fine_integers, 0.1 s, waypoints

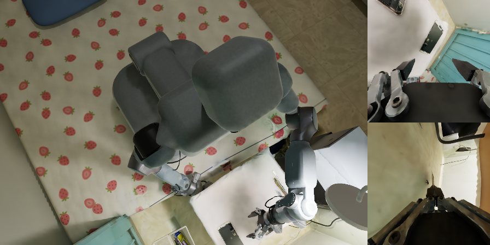R 376 -82 59, 79 47 -39, 34 19 92, 2. L 472 -62 382, 7 -61 -79, 51 -66 55, 92. Camera 124 -184 1516, -19 12 -98, 54 84 0
37605,-8242,5879,11231,19487,12900,186,47166,-6212,38232,23936,6830,-1374,9163

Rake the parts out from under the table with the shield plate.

37771,-8354,5095,11237,19499,12878,0,47123,-6223,38289,23945,6825,-1373,9158
